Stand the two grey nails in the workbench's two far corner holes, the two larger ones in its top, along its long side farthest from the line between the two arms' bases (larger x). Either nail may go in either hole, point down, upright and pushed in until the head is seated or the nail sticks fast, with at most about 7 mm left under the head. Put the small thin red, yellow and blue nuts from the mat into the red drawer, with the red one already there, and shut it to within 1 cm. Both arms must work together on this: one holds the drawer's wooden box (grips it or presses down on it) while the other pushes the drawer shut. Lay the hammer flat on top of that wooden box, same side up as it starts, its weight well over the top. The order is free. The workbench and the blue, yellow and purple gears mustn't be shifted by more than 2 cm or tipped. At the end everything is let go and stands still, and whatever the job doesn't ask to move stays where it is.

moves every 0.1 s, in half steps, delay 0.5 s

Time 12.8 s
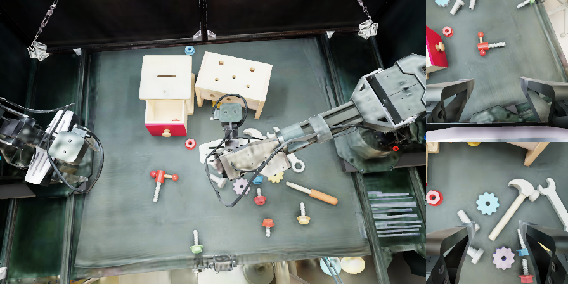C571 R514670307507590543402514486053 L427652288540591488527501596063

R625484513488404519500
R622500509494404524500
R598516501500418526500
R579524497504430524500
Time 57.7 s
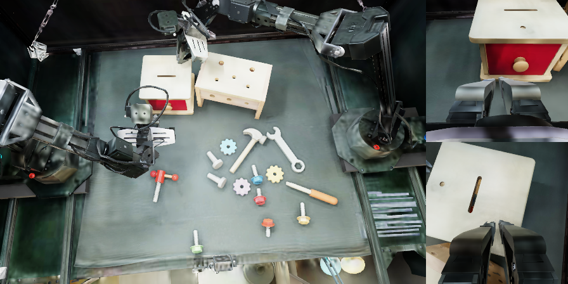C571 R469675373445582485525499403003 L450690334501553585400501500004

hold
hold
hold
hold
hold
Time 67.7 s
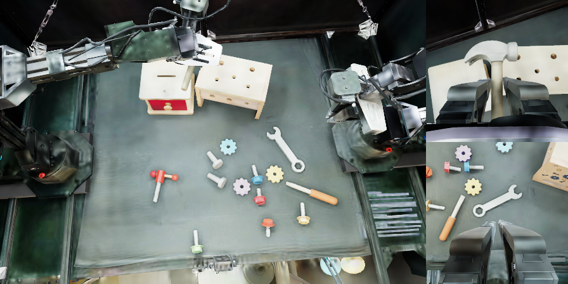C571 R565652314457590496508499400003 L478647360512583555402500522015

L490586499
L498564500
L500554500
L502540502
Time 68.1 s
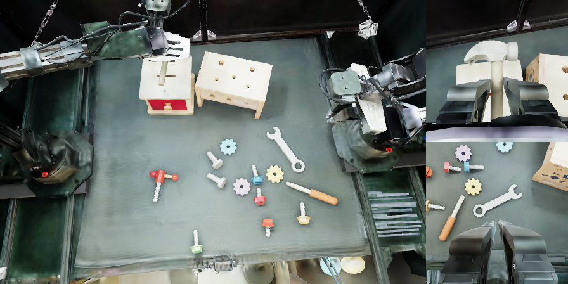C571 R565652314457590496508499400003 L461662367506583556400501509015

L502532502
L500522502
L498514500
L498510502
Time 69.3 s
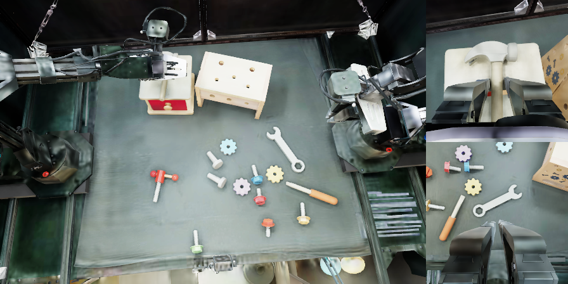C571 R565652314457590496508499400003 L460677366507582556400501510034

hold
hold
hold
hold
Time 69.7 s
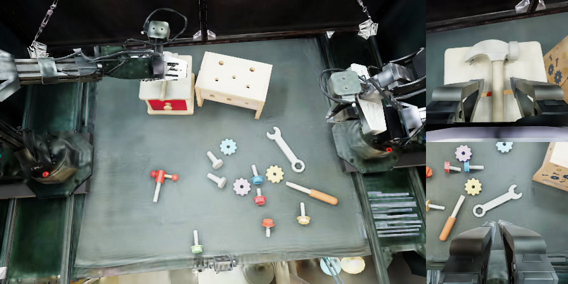C571 R565652314457590496508499400003 L460678366506582556400500510036

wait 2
R490498497506490499505 L500486500
R478498496512478497505 L500472500
R449496489525446494508 L499448490500504498500
R423498485533422491507 L498426480500508498500
R402506475539406489512 L490420451496520500500
R392512470539398487509 L485428424492532503500
R387524460539394489512 L474436393488548505500
R386534455537394489509 L459446374485558509500
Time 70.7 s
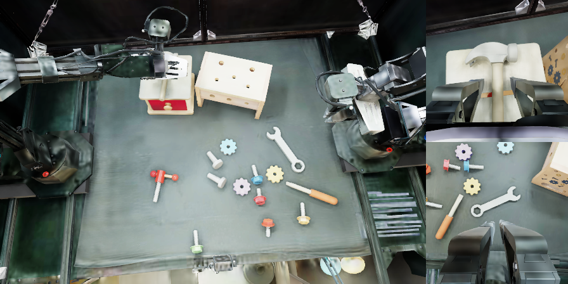C571 R561651314460591497523506403008 L460675366505583556401498511036

R388548448535392489513 L448456363485566509500
R393556444533392489509 L440464360483572509500
R399570439531390487512 L432476359485578507500
R402578433529390487508 L426484361485580507500
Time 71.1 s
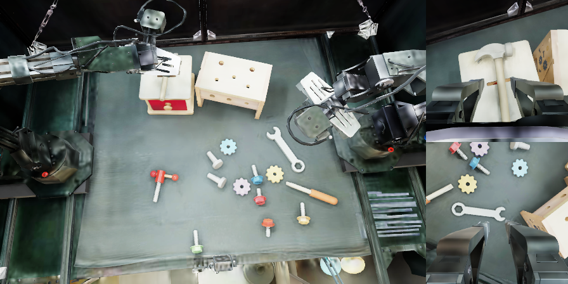C571 R542654311470595498576523439022 L457661357512585552404496529036

R412592430525392486512 L422494366488582505500
R420598426523394486508 L421502372488584503500
R440588434519408488509 L429508393490574499500
R453574442515422491506 L440512410492564499500
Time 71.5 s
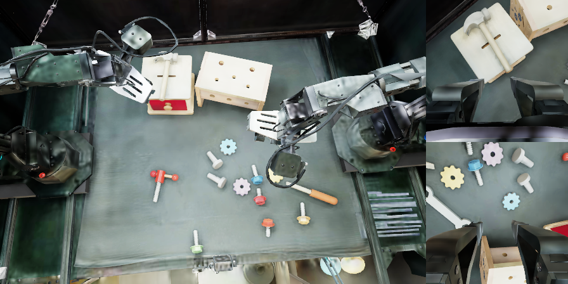C571 R525664303478598500598522498036 L448653337525589538423494563036

R470546459511448495505 L458516436494544499500
R483528470506464499500 L472514455494530501500
R494504481502480500500 L484514474496516504500
R499492488502490502500 L495514486496508504500
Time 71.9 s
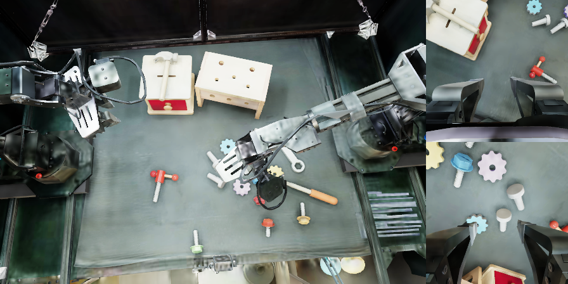C571 R507685291488599504573506568051 L433650314540591514470498595036

R501484488 L499514490
R503482490 L501514492
R503482490 L501512494
R503482492 L503512494
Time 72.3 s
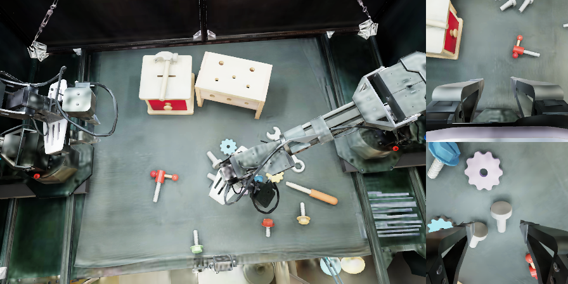C571 R503694287491599506554500584055 L428650307543590504491500600036

R503482492 L502510496
R500484496 L502506498
R500488498
R500494500
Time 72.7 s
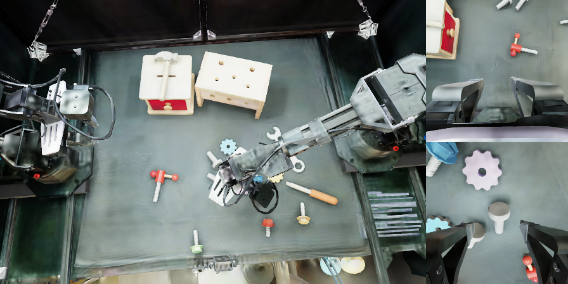C571 R503695286491599507553499585055 L427650306543590503492500600036

hold
hold
hold
hold
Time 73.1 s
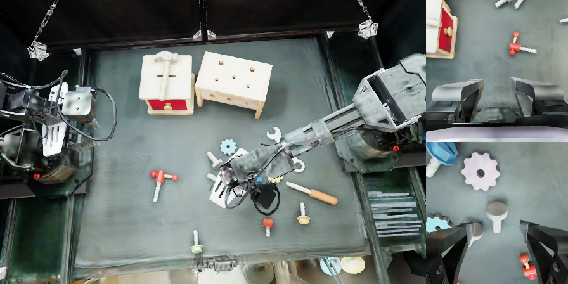C571 R503693285490599507552500585055 L427651305542591502493501600036

R502512500
R502524500
R502542500
R506560503
R506564503
R508560503
R508550503
R508544503
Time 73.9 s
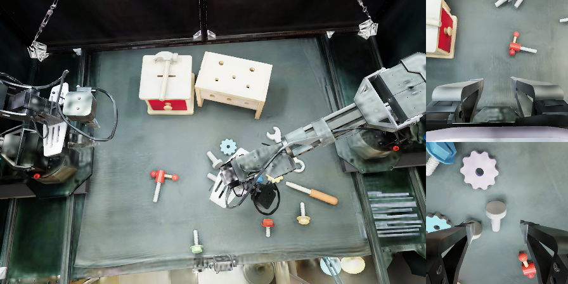C571 R502694285488599506552501585055 L427651306542591502493501600036

R510534503
R508524503
R510522503501502494494
R508520503500502496494
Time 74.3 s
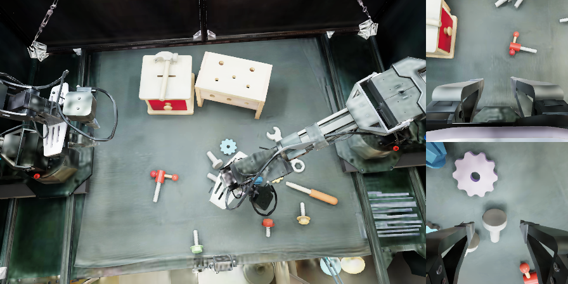C571 R502701285488599506552501585055 L427651306542591502493501600036

R508518503500502496488
R508518505500502496488
R508514505500502496488
R504510502500500498488
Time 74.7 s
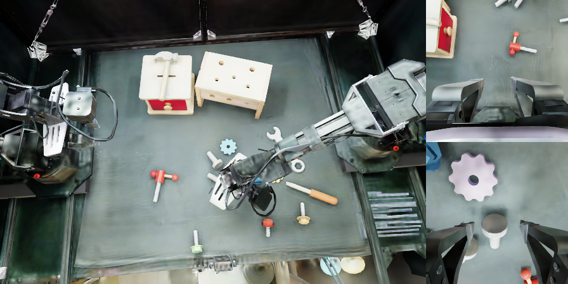C571 R502703285488599506552501585054 L427651306542591502493501600036

R502504502500500498488
R500502502500500500488
R500502502500500500488
R500502502500500500494
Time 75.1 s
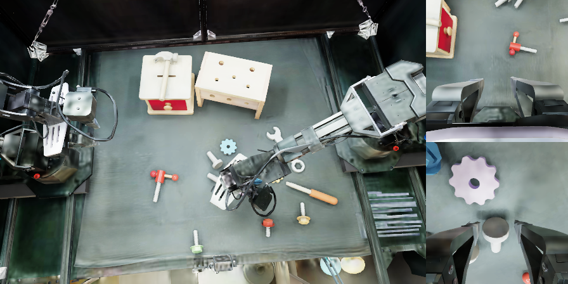C571 R503705285489599506552500585038 L427652306542591502493501600036

R500502500500500500494
R500502502500500500494
R500502500500500500504
R500502500
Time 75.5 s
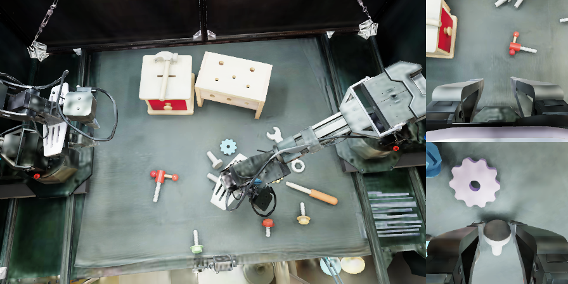C571 R503705285489599506552500585030 L427652306542591502493501600036

R500502500
R502484502500500500490
R502470502
R498428502
R494386499500502502490
R496352522490516495490
R506346545481530486490
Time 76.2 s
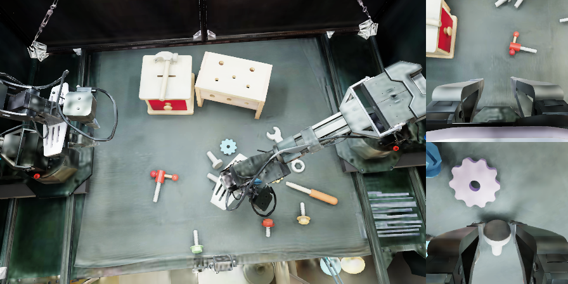C571 R503705285489599506552500585030 L427652306542591502493501600036

R523374580465554471490
R537402600449570459490
R541426600438578458490
R538438592431580462490
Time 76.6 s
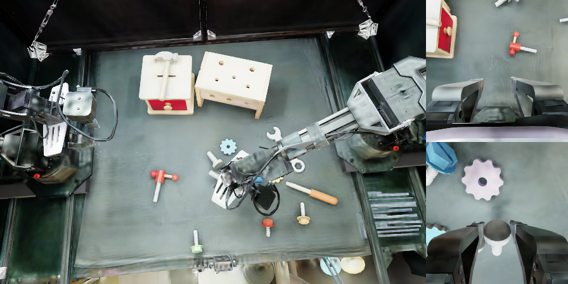C571 R505696286493600506554498584030 L427652306542591502493501600036

R527436583426578469490
R521432578422576473490
R512420587417576482490
R507412597415576490490
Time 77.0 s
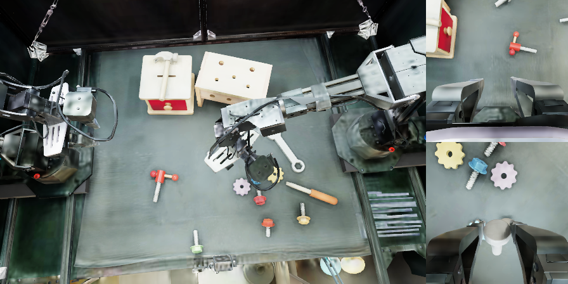C571 R512678302516596478582500557030 L427652306542591502493501600036

R504404611418572501490
R505400619421568509490
R515404628428560518490
R522412633434556524490
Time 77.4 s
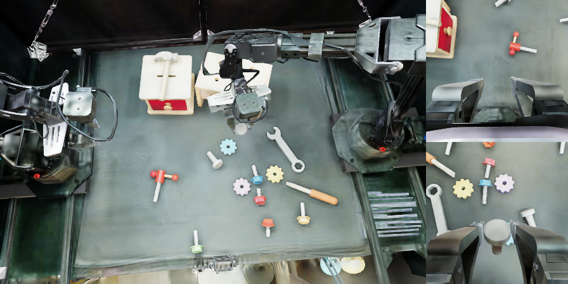C571 R516668317508572431599500512030 L427652306542591502493501600036

R532434635443552529490
R540452634449550532490
R539494606463540527490
R535528577474530522490
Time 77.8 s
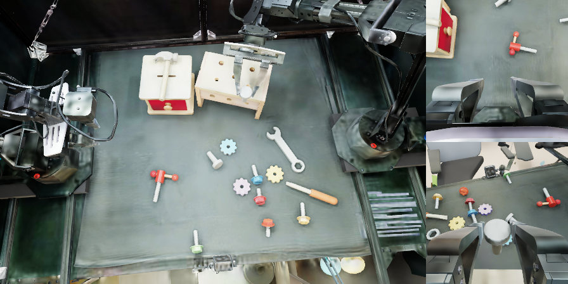C571 R517653338471533410595498469030 L427652306542591502493501600036

R521550538485514513490
R509556513493504507490
R504546500
R502534498
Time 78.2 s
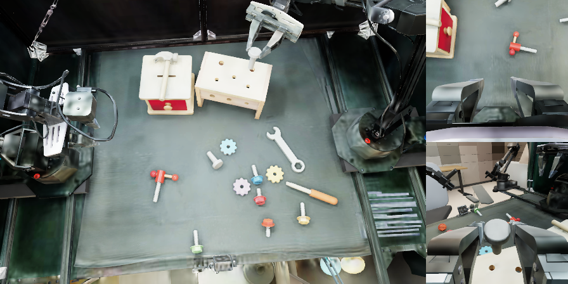C571 R523646362441499419581499441030 L427652306542591502493501600036

R502516500
hold
R502496500
R502494500
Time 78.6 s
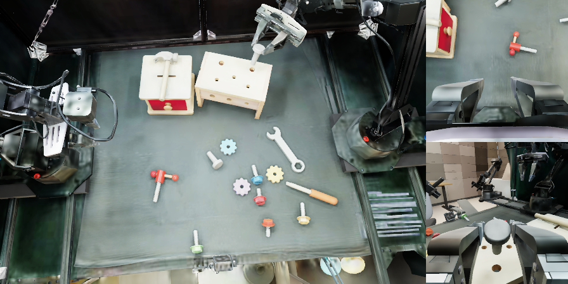C571 R525656367436491423577500436030 L427652306542591502493501600036

R500494498
R500494500
R500494500
R500496500
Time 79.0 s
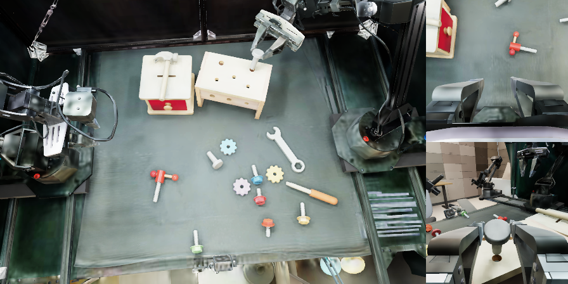C571 R525659367436491423577499436030 L427652306542591502493501600036

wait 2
R500502500
R502510500498500502490
R502514500
R502518502
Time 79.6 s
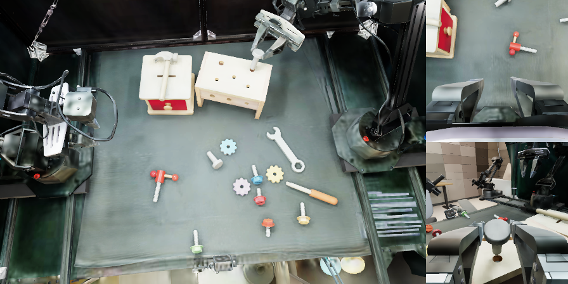C571 R526658367437491423577500436030 L427652306542591502493501600036

R502520502
R502518500
R504514502
R505512507
R506510505502500496490
R504510504507500493490
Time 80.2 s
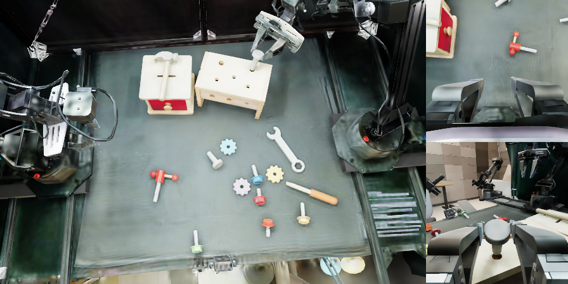C571 R526660367437489423577500436030 L427652306542591502493501600036

R498510500517502486490
R495508493526500478490
R491506487532500475490
R489506485533500473490
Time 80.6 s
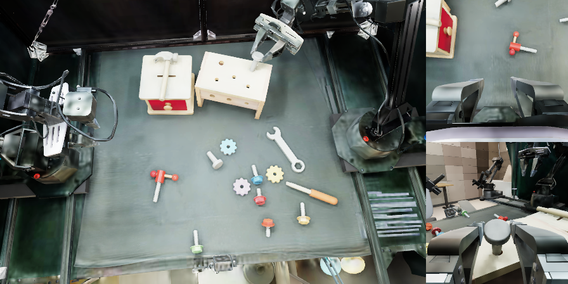C571 R526662367437489423577500437030 L427652306542591502493501600036

R491506485533500473490
R491506485531500473490
R491506487526500478490
R493510487522500482490
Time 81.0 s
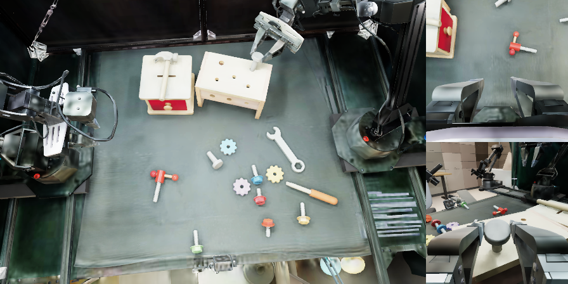C571 R525662366437504423577500436030 L427652306542591502493501600036

R495512491513500489490
R497514492507500495490
R499510494
R499502494
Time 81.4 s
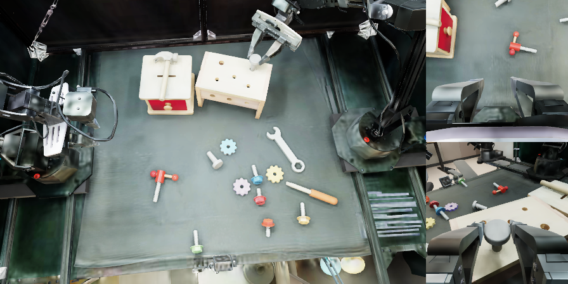C571 R523664364439528426577500436030 L427652306542591502493501600036

R499500494
R499500494
R499502494
R499500494
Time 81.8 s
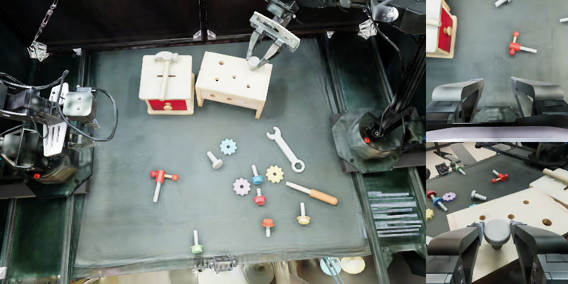C571 R523666363440534428577499436030 L427652306542591502493501600036

R498500496
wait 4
R500508498
R500516498
R500526500498500502490
R500536500
R502540500
R504536502494502499490
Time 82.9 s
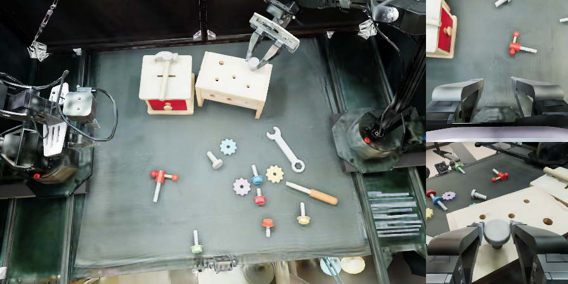C571 R523666363440535428577500436030 L427652306542591502493501600036

R504534502
R506536505
R504532502
R504532502
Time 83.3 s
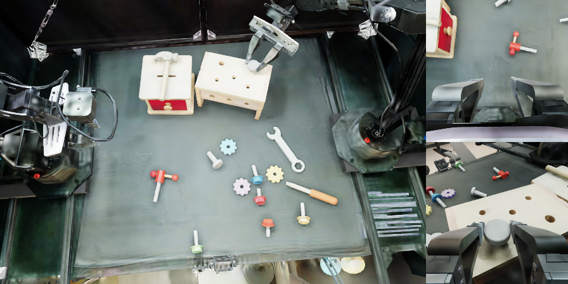C571 R523669362440535428577501437030 L427652306542591502493501600036

R504526504498502496514
R502520504498500496512
R504508504496500496508
R501490506
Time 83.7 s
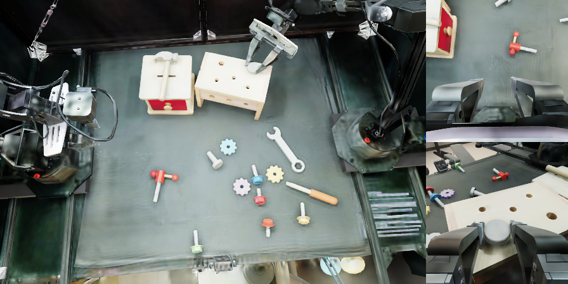C571 R523671362439532427577502437030 L427652306542591502493501600036

R501478510505502490500
R501470514515502487500
R503464516521502488500
R503468516521502488500
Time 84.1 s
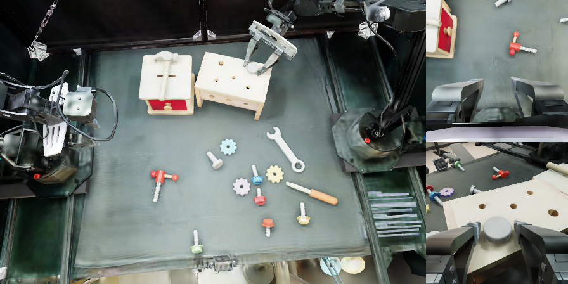C571 R523672362440532427577501437040 L427652306542591502493501600036

R501484514513502493469
R499500514506502497469
R499512512504502498482
R499518512
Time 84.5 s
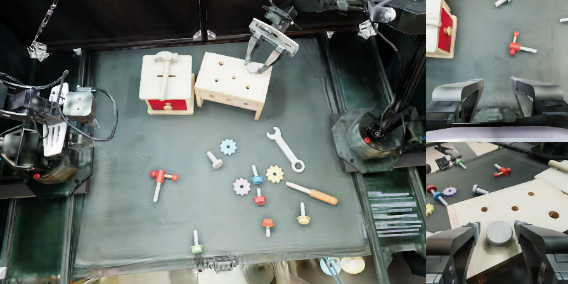C571 R523669362443540429578499437041 L427652306542591502493501600036

R501526510
R501532508
R503534506
R503534506
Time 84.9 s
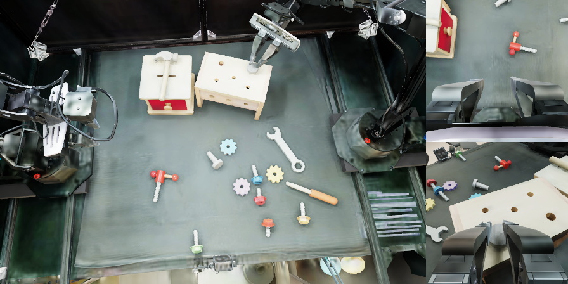C571 R524667363444546431578500437011 L427652306542591502493501600036

R505534507
R505532507
R505528509
R505528509
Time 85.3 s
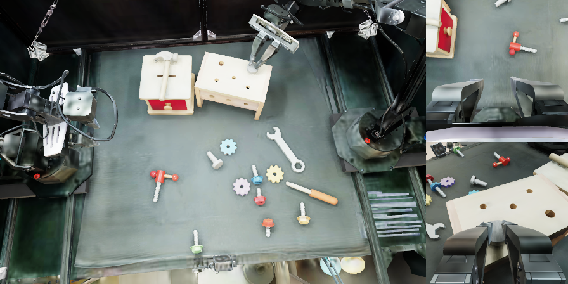C571 R523669363444546432578502437011 L427652306542591502493501600036

R505528509
R505528509
R505528509
R505528509
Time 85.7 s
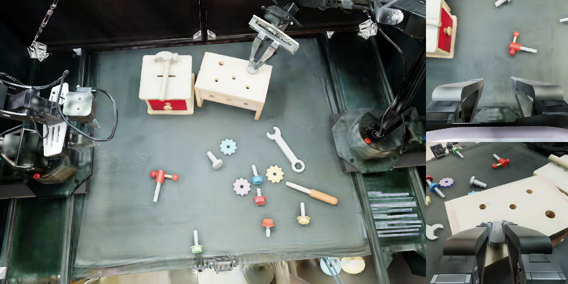C571 R523670363443545431578502437011 L427652306542591502493501600036

R505528509
R505528509
R505528509
R505528509
R505528509
R505526509
R505526509
R505526509
R505526509
R505510509
R505496509
R503464508
R501430510
R496410502504496496500
R491408493507492495500
R482450454522478480500
R477490424535464467500
R473538397554450459514
R472570391568442458514
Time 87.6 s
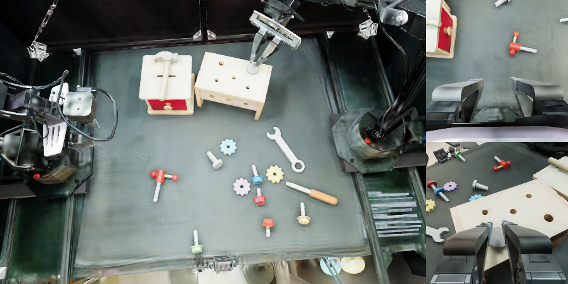C571 R524661363445547431578498437011 L427652306542591502493501600036

R473580401579436469516
R472578413584432478510
R463562424587430494513
R452550427586428504509
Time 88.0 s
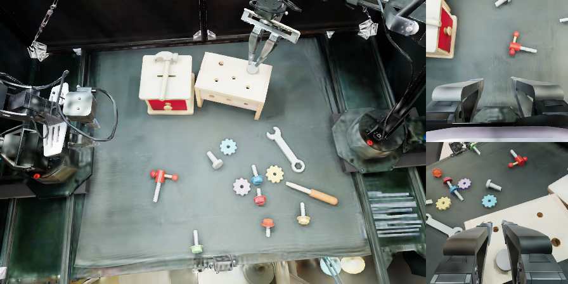C571 R521658350470567432588492454016 L427652306542591502493501600036

R437538420583426518515
R426530413580424525511
R423538401569426532511
R427550393559430533506
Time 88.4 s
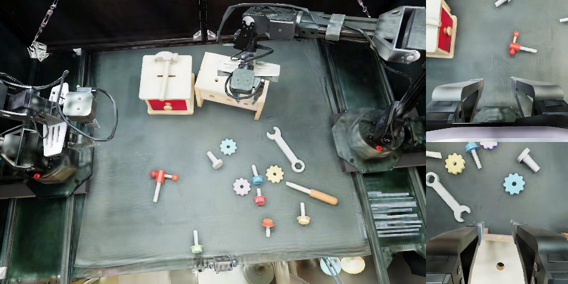C571 R517672330507595469599490491036 L427652306542591502493501600036

R447566419540448526500
R465576447526464518500
R479566484513484509500
R490552501508492503500
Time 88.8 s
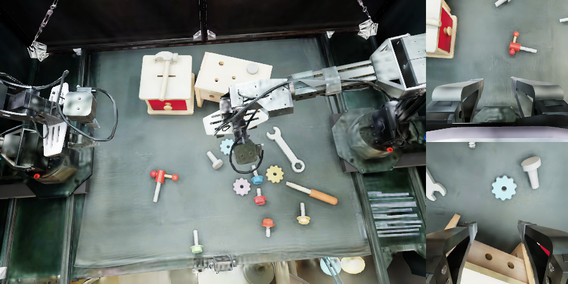C571 R506678312496598518594497534052 L427652306542591502493501600036

R493530507
R493520507
R493512507
R495510506
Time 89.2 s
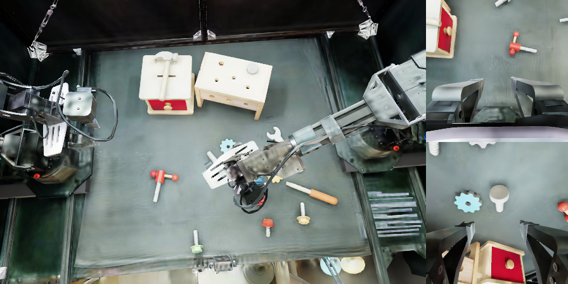C571 R500688299477592532582501557055 L427652306542591502493501600036

R495510508
R495510508
R495506506
R497504506
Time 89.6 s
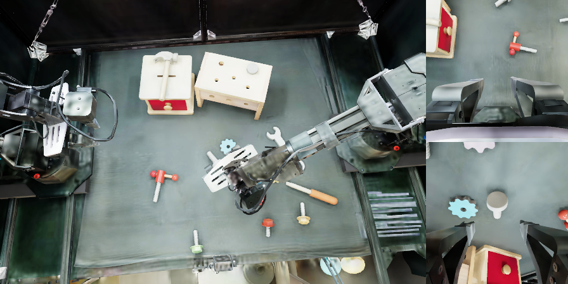C571 R500691299477592533581500558055 L427652306542591502493501600036

R497502506
R498500504
R498498504
hold
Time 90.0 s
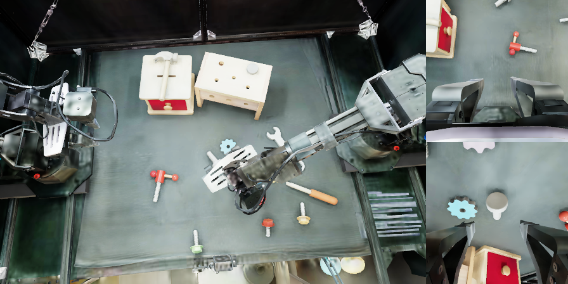C571 R499692299477591533581500559055 L427652306542591502493501600036

R498510502
R496522502
R498538504
R502550504
R502548502
R502542502
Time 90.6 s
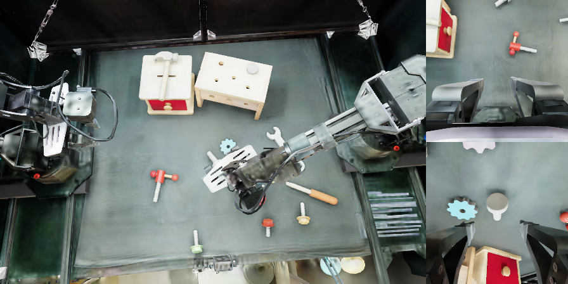C571 R499693300477591533581499559055 L427652306542591502493501600036

R504532502
R504526502
R504518502
R504508502
